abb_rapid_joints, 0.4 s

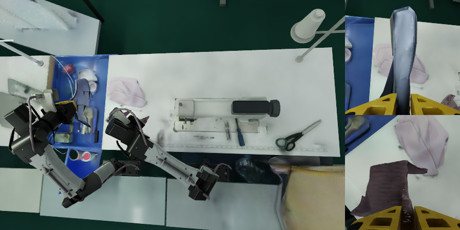R joints 60 90 92 -54 10 9, 226 112 271, 44 44 -78, 74 -68 3, 8. L joints 31 79 110 -85 31 18, 282 303 392, 70 -17 -69, -3 -98 21, 9. Camera 137 -209 1151, 13 15 -98, 3 -99 -14
T_ROB_R: MoveAbsJ [60.2,90.1,91.6,-54.2,9.8,9.1], vmax, fine, tool0;
T_ROB_R: g_MoveTo 8.4;
T_ROB_L: MoveAbsJ [31.4,79.3,110.4,-85.1,31.3,18.3], vmax, fine, tool0;
T_ROB_L: g_MoveTo 8.8;

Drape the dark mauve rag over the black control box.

T_ROB_R: MoveAbsJ [56.7,83.6,101.9,-64.9,17.1,16.4], vmax, fine, tool0;
T_ROB_R: g_MoveTo 0.0;
T_ROB_L: g_MoveTo 0.0;
